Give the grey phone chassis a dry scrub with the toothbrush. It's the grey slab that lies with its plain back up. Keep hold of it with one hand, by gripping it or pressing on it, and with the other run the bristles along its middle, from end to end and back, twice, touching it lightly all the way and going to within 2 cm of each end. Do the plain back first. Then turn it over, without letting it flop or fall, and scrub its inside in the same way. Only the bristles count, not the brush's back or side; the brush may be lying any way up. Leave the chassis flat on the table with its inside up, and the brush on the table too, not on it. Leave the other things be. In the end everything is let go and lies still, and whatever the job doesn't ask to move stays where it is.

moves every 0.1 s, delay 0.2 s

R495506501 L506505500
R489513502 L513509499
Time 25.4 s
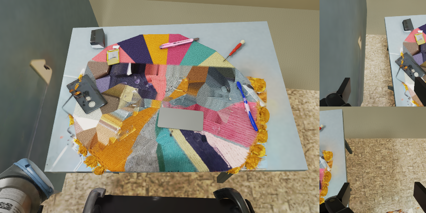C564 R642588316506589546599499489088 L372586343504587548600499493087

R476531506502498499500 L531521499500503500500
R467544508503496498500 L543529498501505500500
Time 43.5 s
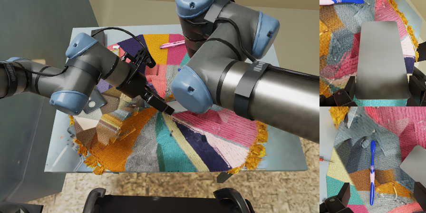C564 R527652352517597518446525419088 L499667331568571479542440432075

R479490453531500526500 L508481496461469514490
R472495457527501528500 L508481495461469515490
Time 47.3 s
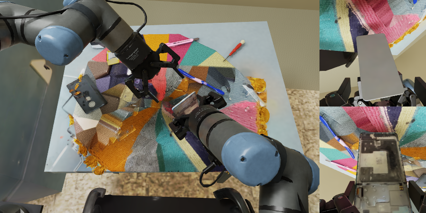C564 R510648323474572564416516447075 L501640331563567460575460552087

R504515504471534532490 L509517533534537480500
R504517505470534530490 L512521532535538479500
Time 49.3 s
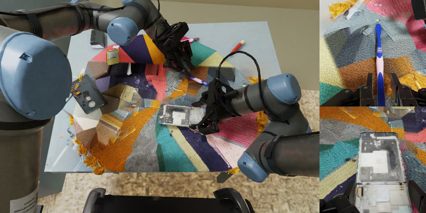C564 R516685331432573511515500599075 L519683373558571459442500418027

hold
hold
hold
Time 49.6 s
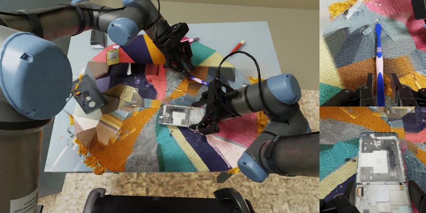C564 R516685331432573510515500599075 L520683373558571459442500418027

hold
R500502500 L501503499
R499505501 L503505498
R499510501 L505511497
R499512501501500500490 L507515496
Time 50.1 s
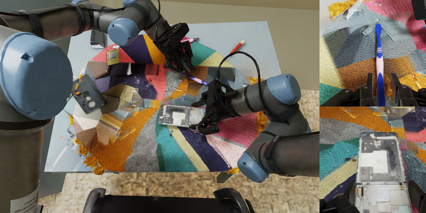C564 R516685331432573510515500599075 L520683373558571459442500419027

R500511500 L506515496
R500508500 L505511496
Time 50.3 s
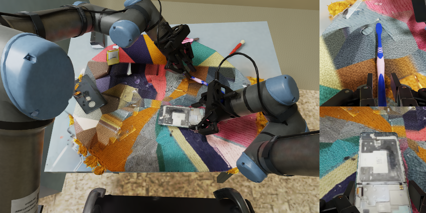C564 R516687331432573510515500599075 L521685373558571459442501419027

R500504500 L501505498500500500472
L500501499500500500472
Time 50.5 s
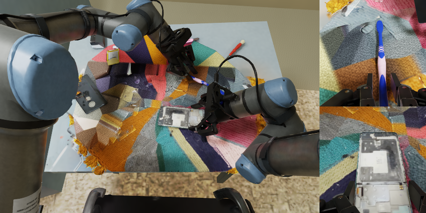C564 R516689331432572511515499599075 L522688372558571459442501419027

L499499500500500500473
L499499500500500501488
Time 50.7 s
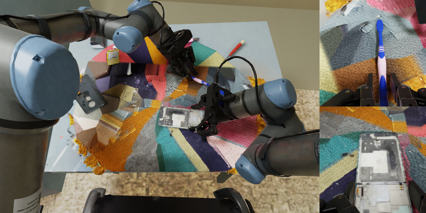C564 R516690331432573511515499599075 L523689372558571459442501419019

L499499500500500501488
L499499500500500500488
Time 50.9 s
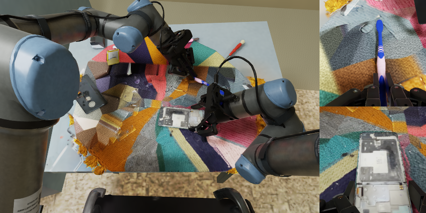C564 R516690331432573511515499599075 L523689372558571459442501419012

hold
hold
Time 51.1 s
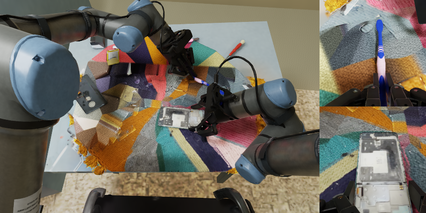C564 R516690331432573511515499599075 L522689372557571459442500419012

hold
hold
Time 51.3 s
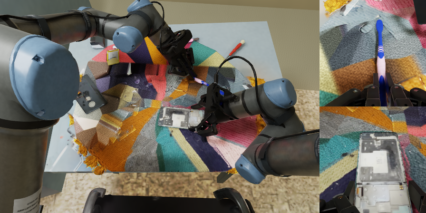C564 R516690331432573511515499599075 L523689371558571459442500419012

L500492501
L500485500
L492473500500498501490
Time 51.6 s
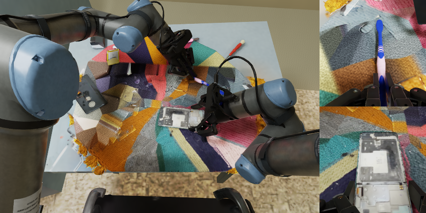C564 R516690331432573511515499599075 L522688371558571459442500419012

L484466500500496502490
L461466497501489504490
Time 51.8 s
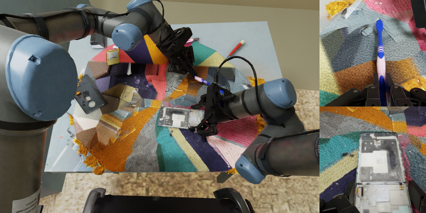C564 R516690331432573511515499599075 L522685371558571459442500419012

L445472493501484504490
L432482484501479505490
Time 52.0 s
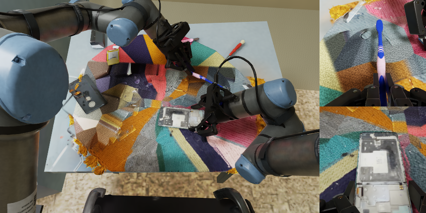C564 R516690331432573511515499599075 L520680372558571461444500417012

L433488479501479504490
L435495469501480504490
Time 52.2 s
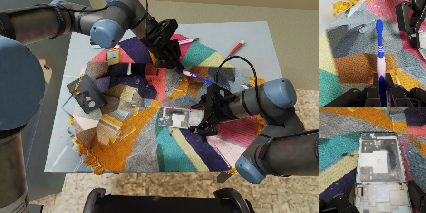C564 R516690331432573511515499599075 L508674370560574469454499411012

L437499463501481503490
L445504452501485502490
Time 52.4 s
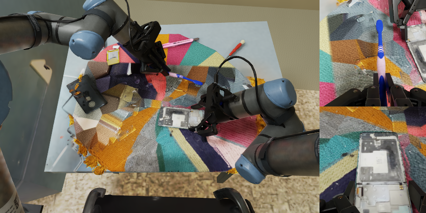C564 R516690331432573511515499599075 L496672366561576477467499406012

L451507446501488502490
L472510445500494501490
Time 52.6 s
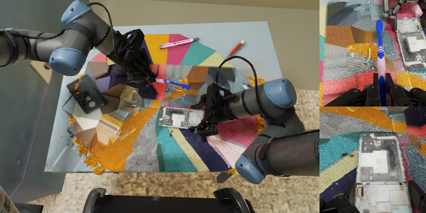C564 R516690331432573511515499599075 L484672359562577485478499403012

L486511447500497500490
L512510464
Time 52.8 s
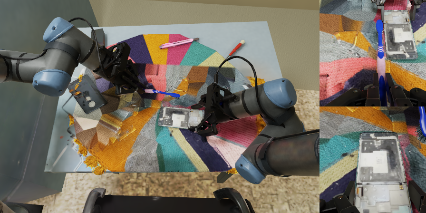C564 R516690331432573511515499599075 L476674349562578489484499401012

L527508477
L532506491
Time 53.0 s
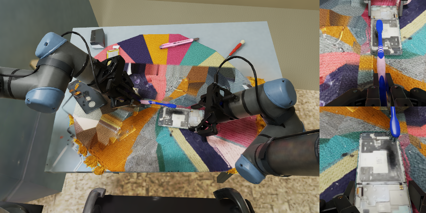C564 R516690331432573511515499599075 L474676340562578490486499401012

L525506494
L513503498
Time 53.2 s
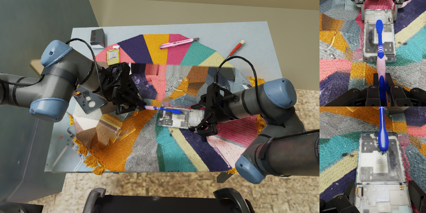C564 R516690331432573511515499599075 L480677336563577490486499401012

L506502499
hold
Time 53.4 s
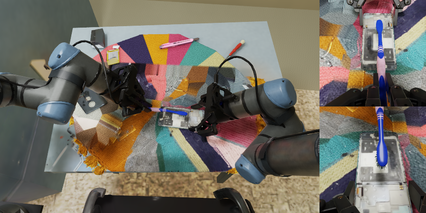C564 R516690331432573511515499599075 L484677336563577490486499401012

hold
L506503499
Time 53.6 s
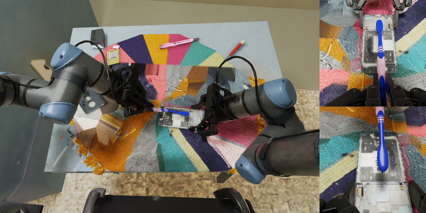C564 R516690331432573511515499599075 L484677336563577490486499401012

L511505498
L523511496500500498490
L530515495500500497490
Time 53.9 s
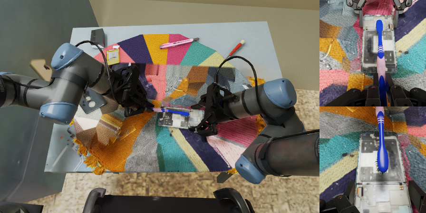C564 R516690331432573511515499599075 L485678335563577490486499401012

L529516495500500497490
L521512497
